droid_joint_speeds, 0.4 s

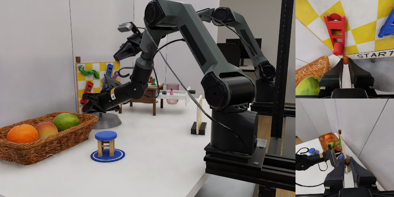R joints 19 120 -101 61 40 -79, 500 0 254, 42 77 -49, 88 -48 0, 16. L joints -26 134 -68 -42 -42 47, 528 152 71, 91 4 -41, -14 -90 -41, 14. Camera -123 877 282, 48 -86 -18, -87 -49 0

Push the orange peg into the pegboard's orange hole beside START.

[0.00, 0.00, 0.00, 0.00, 0.00, 0.00, 1.00, 0.00, 0.00, 0.01, 0.03, -0.01, -0.04, 0.90]
